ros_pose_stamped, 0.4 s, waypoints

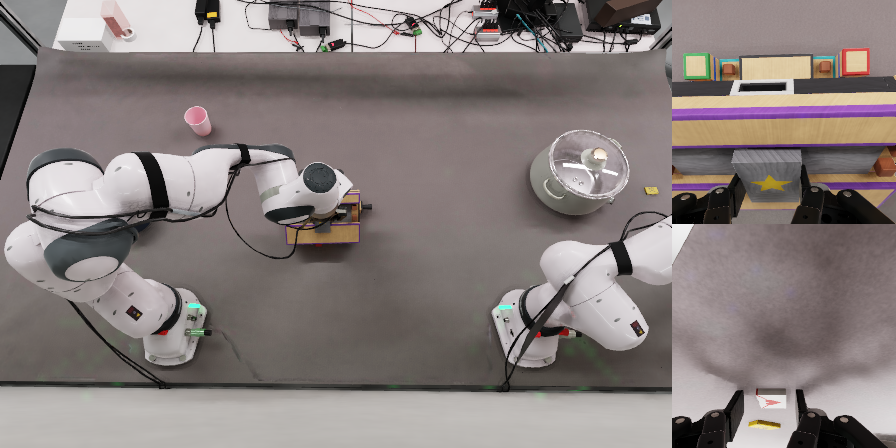R 302 -1103 13, 51 51 -70, -71 71 0, 47. L 251 80 135, 10 3 -99, 3 -100 -2, 47. Camera -154 26 1214, 34 1 -94, 1 -100 -1
right_pose: {position: {x: 0.3023, y: -1.1033, z: 0.0132}, orientation: {x: -0.353, y: 0.851, z: 0.148, w: 0.361}}
right_gripper: {position: 0.0472}
left_pose: {position: {x: 0.2506, y: 0.0803, z: 0.1350}, orientation: {x: -0.999, y: -0.013, z: -0.051, w: 0.012}}
left_gripper: {position: 0.0470}

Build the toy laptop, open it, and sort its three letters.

right_pose: {position: {x: 0.3007, y: -1.1031, z: 0.0125}, orientation: {x: -0.354, y: 0.852, z: 0.146, w: 0.357}}
right_gripper: {position: 0.0001}
left_pose: {position: {x: 0.2427, y: 0.0812, z: 0.1362}, orientation: {x: -0.996, y: -0.013, z: -0.084, w: 0.013}}
left_gripper: {position: 0.0065}
